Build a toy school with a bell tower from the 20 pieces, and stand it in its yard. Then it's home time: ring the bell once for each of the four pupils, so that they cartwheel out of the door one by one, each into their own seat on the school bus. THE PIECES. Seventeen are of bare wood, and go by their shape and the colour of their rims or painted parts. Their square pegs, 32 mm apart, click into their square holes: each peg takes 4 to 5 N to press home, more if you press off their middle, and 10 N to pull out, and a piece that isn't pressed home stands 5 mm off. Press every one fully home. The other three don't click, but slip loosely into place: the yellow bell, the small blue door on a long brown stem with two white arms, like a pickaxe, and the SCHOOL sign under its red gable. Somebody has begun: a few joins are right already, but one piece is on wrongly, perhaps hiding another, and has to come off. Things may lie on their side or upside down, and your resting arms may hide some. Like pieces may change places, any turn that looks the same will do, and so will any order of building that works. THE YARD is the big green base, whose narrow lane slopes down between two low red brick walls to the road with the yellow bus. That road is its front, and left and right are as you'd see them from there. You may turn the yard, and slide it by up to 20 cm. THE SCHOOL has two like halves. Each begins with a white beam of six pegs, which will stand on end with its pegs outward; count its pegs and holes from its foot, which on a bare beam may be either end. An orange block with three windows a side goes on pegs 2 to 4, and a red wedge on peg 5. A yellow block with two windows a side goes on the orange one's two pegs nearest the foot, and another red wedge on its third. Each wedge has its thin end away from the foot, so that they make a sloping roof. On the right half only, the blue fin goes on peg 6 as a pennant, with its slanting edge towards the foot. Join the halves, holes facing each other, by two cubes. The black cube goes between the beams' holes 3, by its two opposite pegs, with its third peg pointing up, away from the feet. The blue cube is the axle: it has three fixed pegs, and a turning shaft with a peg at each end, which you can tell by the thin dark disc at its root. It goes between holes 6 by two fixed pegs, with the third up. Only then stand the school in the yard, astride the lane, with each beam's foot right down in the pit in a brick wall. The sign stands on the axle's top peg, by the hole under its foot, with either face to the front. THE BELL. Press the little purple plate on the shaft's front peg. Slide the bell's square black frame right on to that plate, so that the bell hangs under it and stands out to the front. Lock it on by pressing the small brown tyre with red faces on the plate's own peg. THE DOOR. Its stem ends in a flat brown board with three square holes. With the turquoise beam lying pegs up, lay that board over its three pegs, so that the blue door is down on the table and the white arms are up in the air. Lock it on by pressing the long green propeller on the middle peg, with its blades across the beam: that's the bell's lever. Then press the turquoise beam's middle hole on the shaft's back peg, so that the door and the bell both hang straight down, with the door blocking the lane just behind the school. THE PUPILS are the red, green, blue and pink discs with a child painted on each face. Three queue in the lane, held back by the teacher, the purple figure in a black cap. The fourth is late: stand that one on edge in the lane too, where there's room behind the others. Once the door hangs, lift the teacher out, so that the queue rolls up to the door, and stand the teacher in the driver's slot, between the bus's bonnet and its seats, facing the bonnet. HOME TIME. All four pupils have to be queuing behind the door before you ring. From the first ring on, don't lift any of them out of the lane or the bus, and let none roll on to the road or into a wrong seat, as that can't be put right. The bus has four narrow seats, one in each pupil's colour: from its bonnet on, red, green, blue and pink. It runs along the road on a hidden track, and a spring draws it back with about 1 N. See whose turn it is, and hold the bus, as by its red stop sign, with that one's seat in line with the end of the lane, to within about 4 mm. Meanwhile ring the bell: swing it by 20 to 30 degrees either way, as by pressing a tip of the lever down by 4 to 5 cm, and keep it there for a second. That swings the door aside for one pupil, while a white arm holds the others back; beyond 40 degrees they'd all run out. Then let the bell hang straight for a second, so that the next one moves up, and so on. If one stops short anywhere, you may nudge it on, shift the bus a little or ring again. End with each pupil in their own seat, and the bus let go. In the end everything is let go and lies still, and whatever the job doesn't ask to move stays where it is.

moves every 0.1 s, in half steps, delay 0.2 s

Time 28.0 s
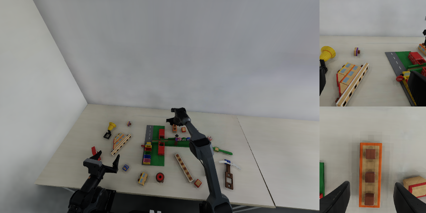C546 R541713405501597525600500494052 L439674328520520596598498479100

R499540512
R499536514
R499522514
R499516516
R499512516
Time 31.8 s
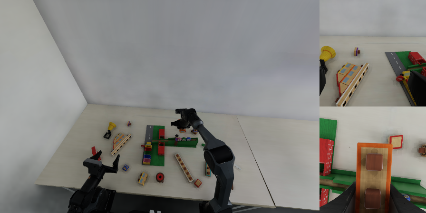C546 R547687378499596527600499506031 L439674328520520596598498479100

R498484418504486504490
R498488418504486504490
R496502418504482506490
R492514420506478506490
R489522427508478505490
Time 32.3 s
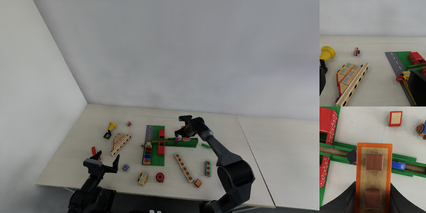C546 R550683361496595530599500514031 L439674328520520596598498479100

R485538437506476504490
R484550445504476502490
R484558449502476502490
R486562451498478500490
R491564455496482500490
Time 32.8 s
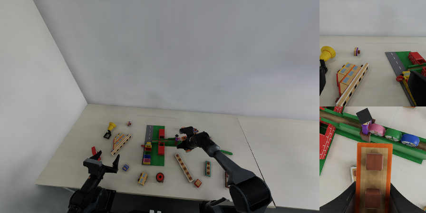C546 R550693346491595531596500529031 L439674328520520596598498479100

R493566456494484498490
R493564458494486498490
R491558465494488498490
R492552471494492498490
R492544476494494500490
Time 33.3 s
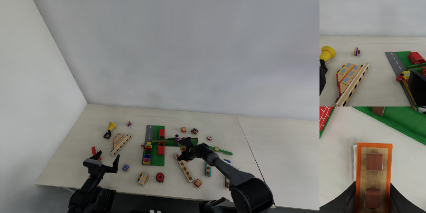C546 R550705337490596526592499540031 L439674328520520596598498479100

R493534482494496500490
R489530487
R487528491
R487526493
R489524493
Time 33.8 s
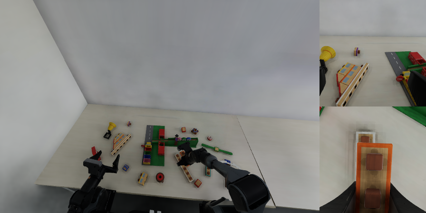C546 R550712333490596524590499543031 L439674328520520596598498479100

R489524493
R489524493
R490522495
R490516495
R492512495
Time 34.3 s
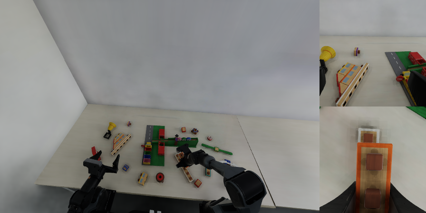C546 R549715333490596524590499543031 L439674328520520596598498479100

R492510495
R494508494
R494508494
R494508494
R496506496
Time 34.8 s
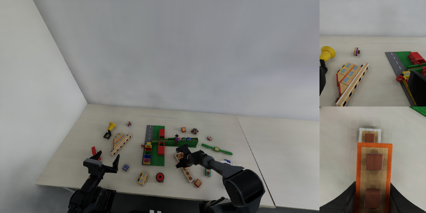C546 R548716333490596524590499543031 L439674328520520596598498479100

R498502498
hold
hold
hold
R498502500
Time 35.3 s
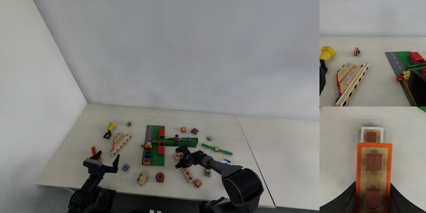C546 R548717332489597523590500543031 L439674328520520596598498479100

R496506498
R494506498
R496506498
R498504500
hold
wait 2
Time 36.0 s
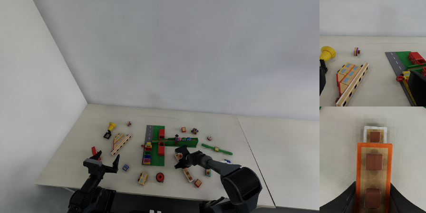C546 R547718332489597523591500542031 L439674328520520596598498479100

hold
R500504500
R502506500
R502508500
R502506500
R502506500
R502506500
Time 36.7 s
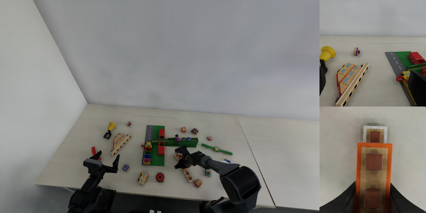C546 R547719332489597523591500542031 L439674328520520596598498479100

R502506500
R500506500
R500508500
R502510500
R502512498
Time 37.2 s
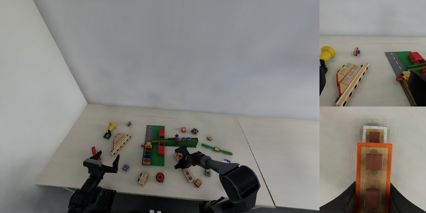C546 R547719332489597524591500542031 L439674328520520596598498479100

R502514496
R504514496
R504514496
R504514494
R503512492
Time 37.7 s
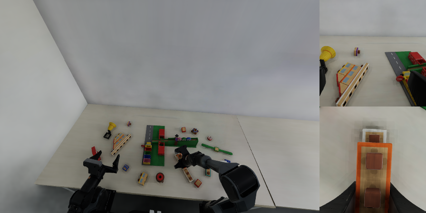C546 R547720333489596525591500542031 L439674328520520596598498479100

R503512492
R503512492
R505512492
R505512492
R505512492
R503512492
R503512492
R503512492
R503512492
R503506492
R503498492
R503492492
R503486492
R503488492
R504488496
R502488498
R502488498
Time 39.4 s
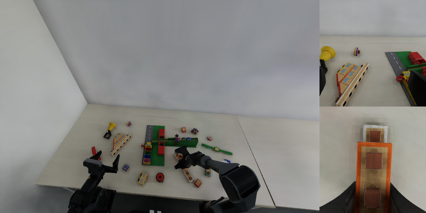C546 R547720332489597523591500542031 L439674328520520596598498479100

R500490498
R502490498
R502490498
R502490498
R502492498
R502494498
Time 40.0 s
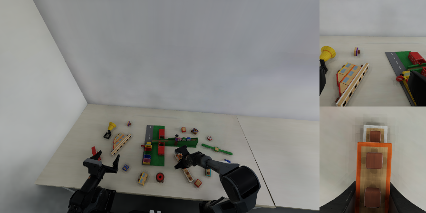C546 R547719332489597523591500542031 L439674328520520596598498479100

R500496500
hold
hold
hold
hold
